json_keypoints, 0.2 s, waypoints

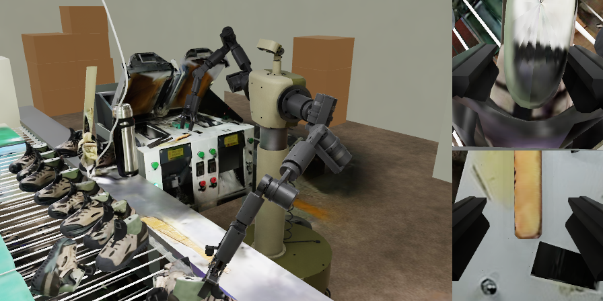R 302 -551 206, 33 20 -92, 53 -85 0, 55. L 608 799 154, 55 6 -84, -35 -89 -29, 46. Camera 863 1675 897, -32 -88 -34, -94 34 0
{"right": {"points": [262.5, -574.8, 317.1, 281.9, -519.2, 206.1, 321.4, -583.1, 206.4]}, "left": {"points": [542.1, 791.9, 253.9, 596.1, 770.0, 144.0, 619.2, 828.4, 163.3]}}

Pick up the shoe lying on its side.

{"right": {"points": [262.9, -574.5, 317.3, 281.7, -518.9, 206.0, 321.5, -583.2, 206.3]}, "left": {"points": [548.1, 763.2, 271.0, 610.3, 761.1, 167.8, 617.8, 780.1, 174.1]}}
